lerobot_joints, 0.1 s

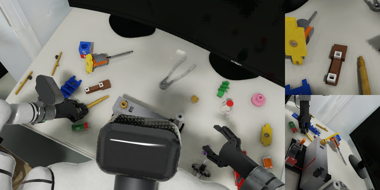R joints -49 110 -82 -115 -77 -72 42, 216 -180 191, 66 63 -41, 68 -28 68, 62. L joints 5 -103 90 80 108 60 -108, 324 237 17, 43 -49 -76, -76 -65 0, 25. Camera -44 -20 981, 42 5 -91, 13 -99 0
{"right_j1.pos": -48.9, "right_j2.pos": 109.8, "right_j3.pos": -82.3, "right_j4.pos": -114.9, "right_j5.pos": -76.9, "right_j6.pos": -72.2, "right_j7.pos": 41.7, "right_grip.pos": 100, "left_j1.pos": 4.6, "left_j2.pos": -102.5, "left_j3.pos": 90.3, "left_j4.pos": 80.2, "left_j5.pos": 107.7, "left_j6.pos": 60.2, "left_j7.pos": -107.7, "left_grip.pos": 40}

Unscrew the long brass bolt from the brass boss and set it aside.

{"right_j1.pos": -48.9, "right_j2.pos": 109.8, "right_j3.pos": -82.3, "right_j4.pos": -114.9, "right_j5.pos": -76.9, "right_j6.pos": -72.2, "right_j7.pos": 41.7, "right_grip.pos": 100, "left_j1.pos": 4.6, "left_j2.pos": -102.6, "left_j3.pos": 90.3, "left_j4.pos": 80.1, "left_j5.pos": 107.7, "left_j6.pos": 60.2, "left_j7.pos": -107.6, "left_grip.pos": 58}
